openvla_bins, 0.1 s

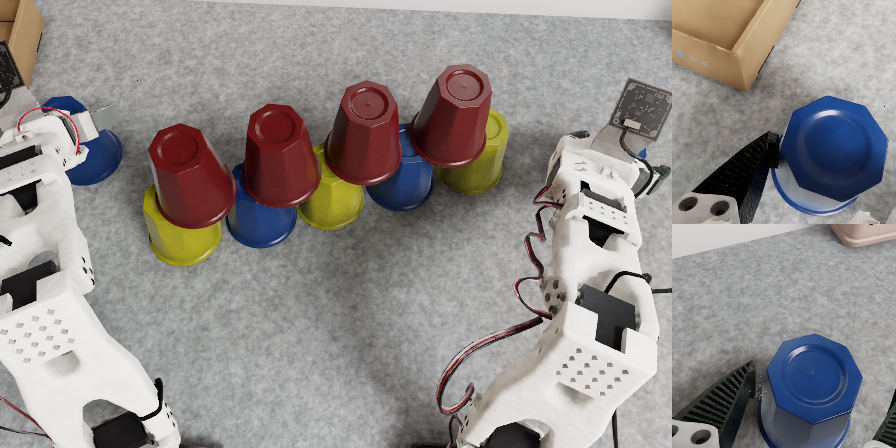R 256 -74 585, 34 -45 83, 90 40 -15, 72. L -274 -90 588, -33 -31 89, 90 -40 19, 72. Camera 559, 2 -41 -91

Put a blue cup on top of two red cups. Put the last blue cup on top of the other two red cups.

128 128 127 129 128 128 72 128 127 127 129 128 128 73
